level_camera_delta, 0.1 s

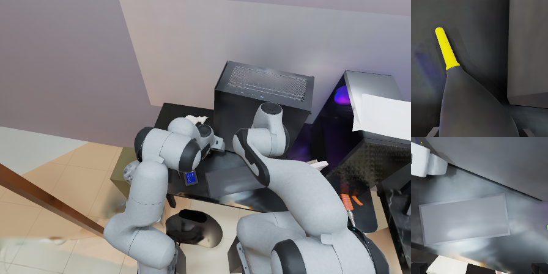R 210 850 504, -2 100 1, 100 2 5, 78. L 7 1134 696, 7 96 26, 97 0 -25, 42. Camera 1159, -1 83 56, 100 1 0

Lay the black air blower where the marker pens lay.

L500498499500500500490
